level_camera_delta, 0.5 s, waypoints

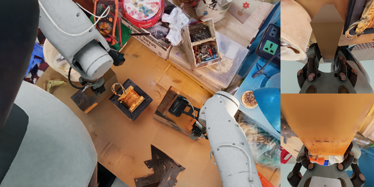R 216 1008 114, -1 100 -1, 55 1 83, 121. L -158 942 230, -12 99 -9, 66 2 -75, 43. Camera 1099, 0 98 21, 100 0 0

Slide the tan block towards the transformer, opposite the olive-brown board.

R498502498500500499460 L528500524501493500457
